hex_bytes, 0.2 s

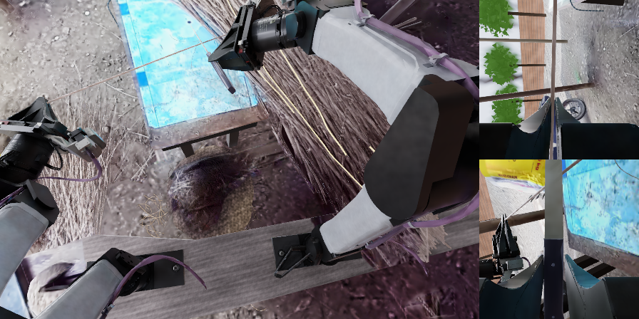R -23 387 349, -83 50 25, 52 85 3, 21. L -361 408 242, 14 15 98, 11 98 -17, 3. Camera 532, 6 95 31, 100 -6 0

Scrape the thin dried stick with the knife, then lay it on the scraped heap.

8E18BC7418047FA806FFF8008108017FA8017F5FFF
